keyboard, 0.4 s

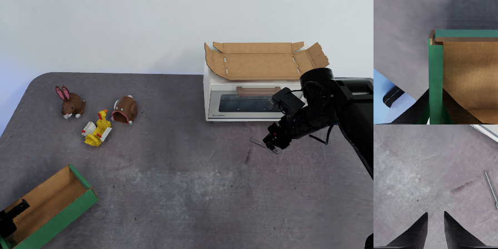R 214 547 380, -40 89 23, 74 16 65, 17. L -418 658 158, 3 100 -5, 69 1 73, 8. Camera 739, 1 79 62, 100 -1 0

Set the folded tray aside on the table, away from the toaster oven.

R> d9 r7 w17 i5 q6 x1 L> a46 s13 q8 x8
